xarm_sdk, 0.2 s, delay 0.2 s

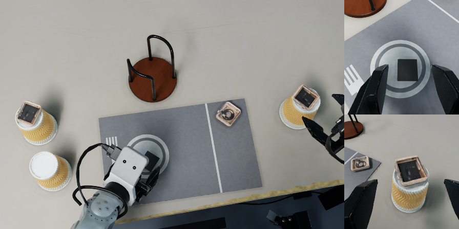R 320 -275 113, 77 45 -45, 50 -87 -1, 71. L 271 63 44, 61 -49 -62, -62 -78 0, 50. Camera 73 32 938, 31 -3 -95, -11 -99 0
right.set_servo_cartesian([320.0, -274.7, 113.3, -179.1, -63.3, 29.3])
right.set_gripper_position(741)
left.set_servo_cartesian([270.8, 63.4, 43.7, 179.6, -51.8, -38.0])
left.set_gripper_position(520)

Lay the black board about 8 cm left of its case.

right.set_servo_cartesian([320.0, -274.4, 113.3, -179.0, -63.3, 29.2])
right.set_gripper_position(732)
left.set_servo_cartesian([277.7, 57.5, 20.8, 179.6, -51.6, -38.1])
left.set_gripper_position(532)
